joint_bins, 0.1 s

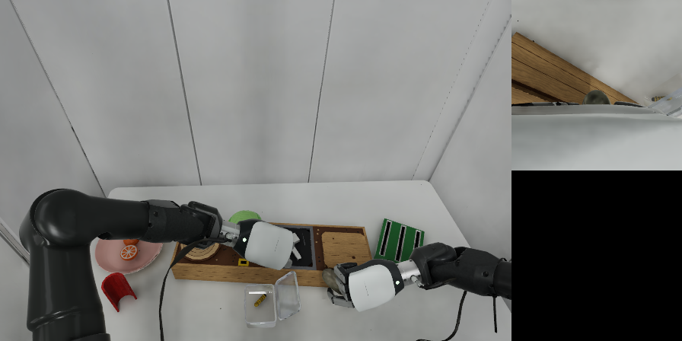R joints -68 -64 103 1 -85 -2 -59, 380 -166 112, 39 26 -88, -57 82 -1, 35, tips -60 124 174, -54 182 166, -41 122 106, -58 127 97, -85 124 93. L joints -98 36 -118 -1 47 -7 32, 426 -9 179, 51 -18 -84, -41 -91 -6, 31, tips -5 127 186, -6 178 180, 5 124 115, 24 129 113, 45 130 116. Camera 13 36 834, 74 -1 -68, -2 -100 -1

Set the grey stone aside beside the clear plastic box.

131 130 129 128 123 133 127 0 128 128 128 128 128 128 128 128 128 128 128 128 128 128 128 129 126 128 128 120 130 122 103 128 128 128 128 128 128 128 128 128 128 128 128 128 128 128
